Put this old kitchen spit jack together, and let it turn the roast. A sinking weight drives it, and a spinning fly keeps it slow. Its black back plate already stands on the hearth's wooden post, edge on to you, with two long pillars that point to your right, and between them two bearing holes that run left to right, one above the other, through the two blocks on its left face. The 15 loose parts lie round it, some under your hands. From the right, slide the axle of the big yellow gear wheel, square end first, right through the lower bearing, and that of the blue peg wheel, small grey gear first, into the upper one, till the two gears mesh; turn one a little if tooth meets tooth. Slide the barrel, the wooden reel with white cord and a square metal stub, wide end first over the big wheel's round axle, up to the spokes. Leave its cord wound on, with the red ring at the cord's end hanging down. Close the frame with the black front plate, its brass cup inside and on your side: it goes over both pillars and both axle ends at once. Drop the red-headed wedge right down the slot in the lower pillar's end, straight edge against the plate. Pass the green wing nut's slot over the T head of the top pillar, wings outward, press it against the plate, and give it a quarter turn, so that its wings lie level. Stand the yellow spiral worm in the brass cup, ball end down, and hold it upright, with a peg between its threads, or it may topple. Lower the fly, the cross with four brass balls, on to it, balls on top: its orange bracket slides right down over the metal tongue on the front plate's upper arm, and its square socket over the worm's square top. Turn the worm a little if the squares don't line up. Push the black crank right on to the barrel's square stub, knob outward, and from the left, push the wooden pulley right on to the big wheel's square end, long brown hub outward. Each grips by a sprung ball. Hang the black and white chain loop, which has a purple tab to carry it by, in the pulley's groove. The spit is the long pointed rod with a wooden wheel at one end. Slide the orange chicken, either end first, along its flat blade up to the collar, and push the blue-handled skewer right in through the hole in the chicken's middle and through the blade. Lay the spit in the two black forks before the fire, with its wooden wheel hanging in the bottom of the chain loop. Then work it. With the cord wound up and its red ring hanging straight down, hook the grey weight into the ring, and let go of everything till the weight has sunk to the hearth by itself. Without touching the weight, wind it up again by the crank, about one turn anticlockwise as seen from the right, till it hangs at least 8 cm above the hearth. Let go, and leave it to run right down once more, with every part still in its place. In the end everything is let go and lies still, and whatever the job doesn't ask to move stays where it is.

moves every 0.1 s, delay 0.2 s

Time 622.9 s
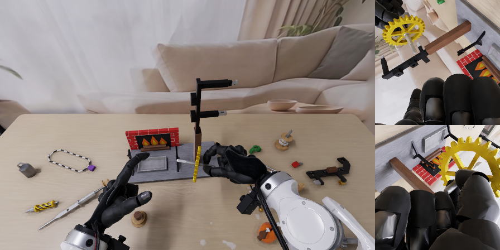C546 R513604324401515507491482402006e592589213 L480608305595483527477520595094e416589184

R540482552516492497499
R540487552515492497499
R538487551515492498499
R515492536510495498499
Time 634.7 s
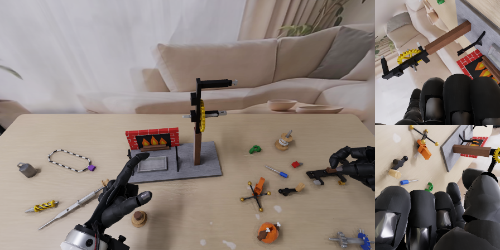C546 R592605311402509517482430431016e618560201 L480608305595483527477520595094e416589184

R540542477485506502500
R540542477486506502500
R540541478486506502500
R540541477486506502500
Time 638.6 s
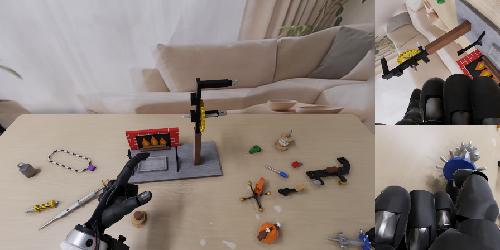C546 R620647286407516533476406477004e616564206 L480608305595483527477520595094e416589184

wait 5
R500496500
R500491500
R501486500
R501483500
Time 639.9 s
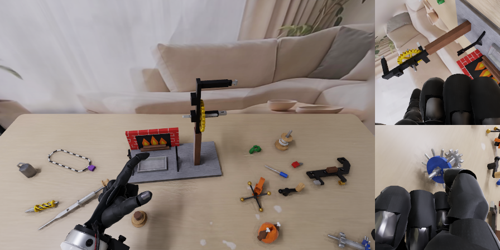C546 R619638287407515533477406477000e618559202 L480608305595483527477520595094e416589184

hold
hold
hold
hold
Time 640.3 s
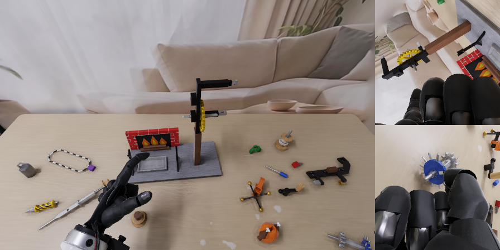C546 R619637286407515533476406477000e619557201 L480608305595483527477520595094e416589184

R498495500501492490531
R496489500503485480531
R493484501504481477517
R492485499503481477500
R492486499503481477500
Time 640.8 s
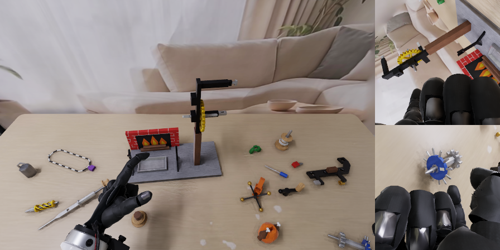C546 R619634286409536518460414468028e621551199 L480608305595483527477520595094e416589184

R491487500504481478500
R491491501504482478500
R491494501504482478500
R490499500504482478500
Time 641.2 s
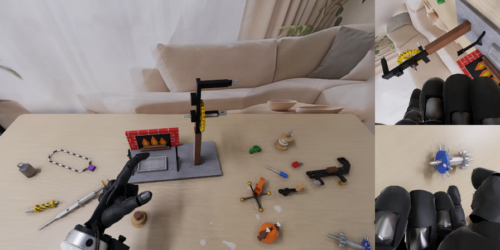C546 R617630286425566498443433452028e623544196 L480608305595483527477520595094e416589184

R490504499503482478500
R490509498503481478500
R490513498503481478500
R489518496502482479500
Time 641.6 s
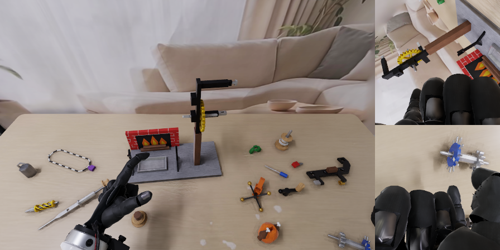C546 R615631287454588486440458432028e623541196 L480608305595483527477520595094e416589184

R489519496502482478500
R490520495501482478500
R490521493501482478500
R494514493500489487500
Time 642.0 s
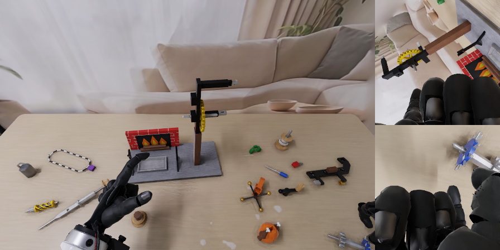C546 R613637287490598484449481416028e625536204 L480608305595483527477520595094e416589184

R496507493498496497500
R500501498
hold
hold
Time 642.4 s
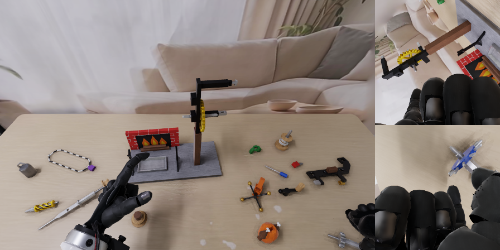C546 R611640286503599484455487412028e626532213 L480608305595483527477520595094e416589184

R500503499
R499506497
R500506497
R501507496499501499500
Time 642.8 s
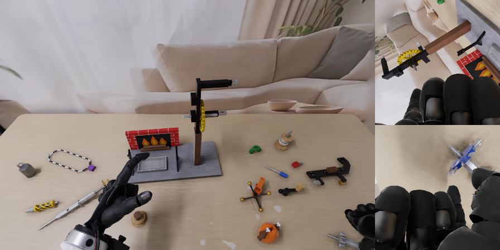C546 R610641286502599485455487412028e626532214 L480608305595483527477520595094e416589184

R501507497
R501506497
R501507496499501499500e498494517
R501507497e497493520
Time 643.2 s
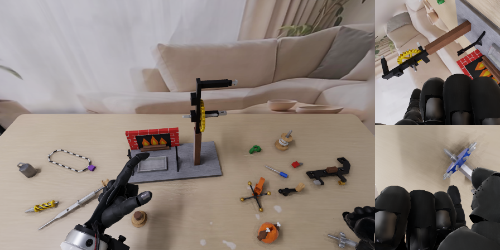C546 R610643285503599484455487412028e625530220 L480608305595483527477520595094e416589184

R501505498
R502505498
R501507497
R501506499e497498514
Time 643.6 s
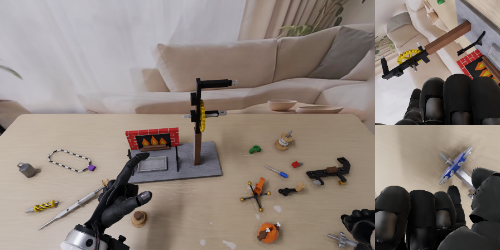C546 R610646284503599483454486412028e624529225 L480608305595483527477520595094e416589184

R501506500e496497515
R503506499
R503506498
R502506499
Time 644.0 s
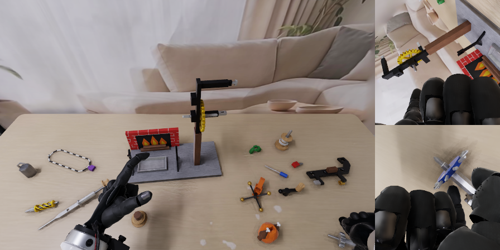C546 R610648283503599483454486412028e623528230 L480608305595483527477520595094e416589184

R501506500e496499514
R501505500e495498515
R502503500
R503501500
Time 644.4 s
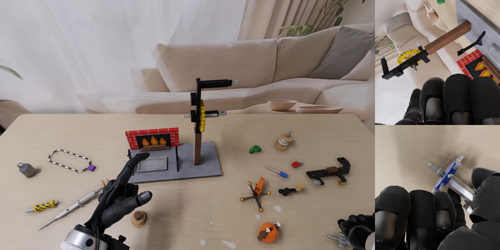C546 R609650283503599483454487412028e622528233 L480608305595483527477520595094e416589184

R502501499
hold
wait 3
R501500500500501500470
R500500500500501500470
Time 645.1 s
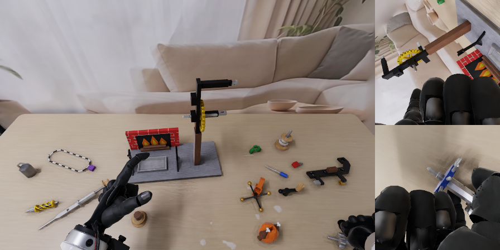C546 R610651283503599483454487412028e622528234 L480608305595483527477520595094e416589184

R500499501500500500494
R500499501500500500493
R500500500500500500493
hold
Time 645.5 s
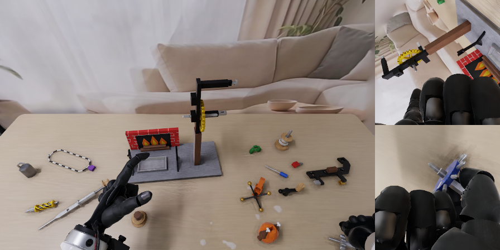C546 R610651283503599483453487413011e622527233 L480608305595483527477520595094e416589184

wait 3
R500485501
R500470501
R491458506506498504493
R484454509510495508493
R476448515516492512493e495452486
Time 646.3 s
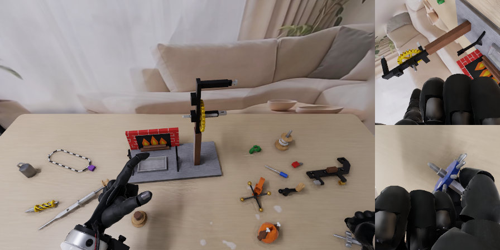C546 R610641284503599485454488412011e623521228 L480608305595483527477520595094e416589184

R474444518521491513493
R475447517521491513493
R474450516519490513493
R474450517520490513493
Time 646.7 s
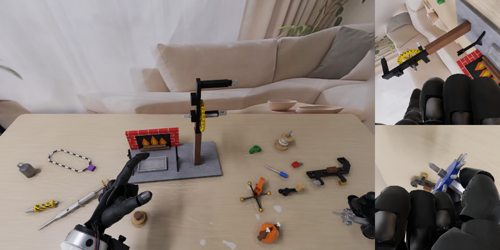C546 R599619292484598512467506406011e621506221 L480608305595483527477520595094e416589184

R474451518520491514493
R474451518520491514493
R474450520521491513493
R470455523522491510493
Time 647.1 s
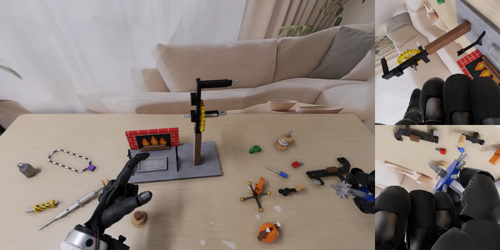C546 R587598300461585536477529407011e620500217 L480608305595483527477520595094e416589184

R466459526524492508493
R461468531526496505493
R457475535528498502493
R454486536528502498493
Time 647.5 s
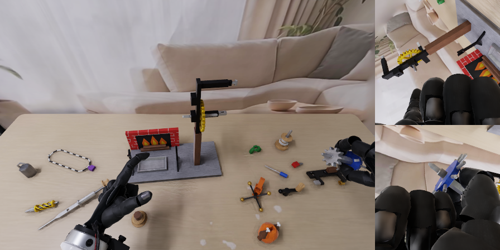C546 R573581311448564557483557420011e622514215 L480608305595483527477520595094e416589184

R456494539528506495493
R456501540527508495493
R457504541527509493493
R454508540526509492493
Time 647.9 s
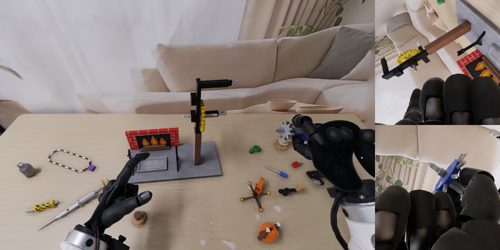C546 R553577325455538581487587452011e618555218 L480608305595483527477520595094e416589184

R453509541526509492493
R456508540524507492493e422551538
R461507539522507492493e418537536
R480503538513506496493
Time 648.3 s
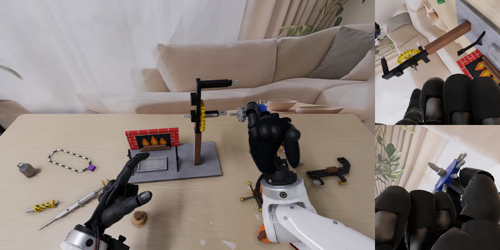C546 R532579340466507594495600491011e594583231 L480608305595483527477520595094e416589184

R492499536505504498493
R500497521502502499493
R500498507e492502502
Re496503497
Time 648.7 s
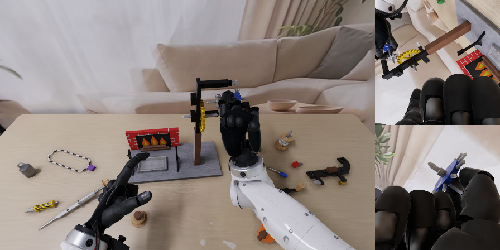C546 R526579352472496596499600504011e574590241 L480608305595483527477520595094e416589184

hold
hold
hold
hold
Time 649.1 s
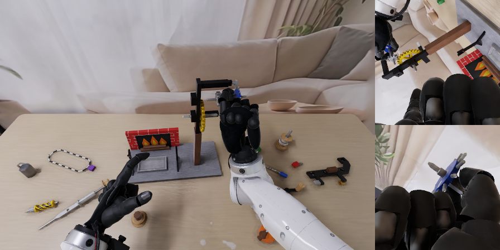C546 R526579353472496596499600504011e571590242 L480608305595483527477520595094e416589184

R497500501503501501493
R494500502507502503493
R496500504506503503493
R497501505504503502493
R497500503504502502493e473501504
R497499502503501501493e476502502
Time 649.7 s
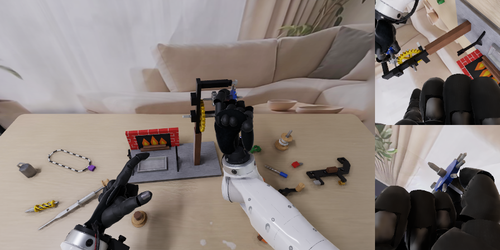C546 R523579353474487596496599512011e563591245 L480608305595483527477520595094e416589184

R501501503
R499502501
R496500500
R496499500
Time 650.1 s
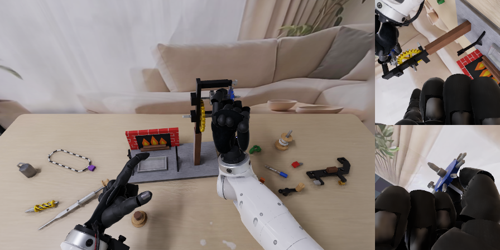C546 R521580354475485596495599515011e557591245 L480608305595483527477520595094e416589184

R494499499e490502497
R500500500
R500500500500500500493
hold
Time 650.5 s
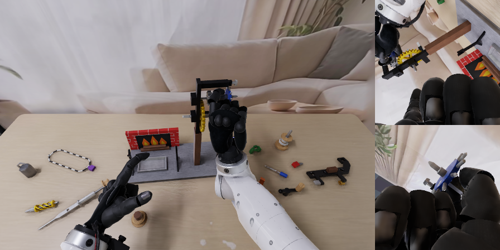C546 R520579353475484595495599515011e555591245 L480608305595483527477520595094e416589184

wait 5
R499500500
R498499500
R497499499
R496500499
R496500499
